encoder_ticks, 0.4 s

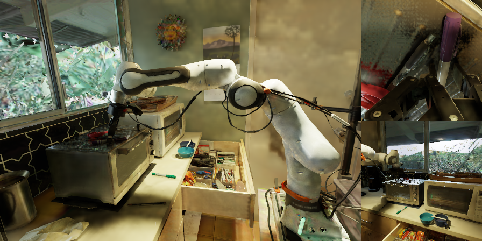R joints 13 32 -5 -63 14 115 -34, 783 177 268, 28 23 -93, -63 78 0, 30. Camera 203 765 517, 36 -90 -23, -93 -36 -4
2197,2416,1995,1327,2206,3355,1659,30

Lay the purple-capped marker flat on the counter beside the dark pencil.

2194,2419,1995,1333,2210,3345,1658,0
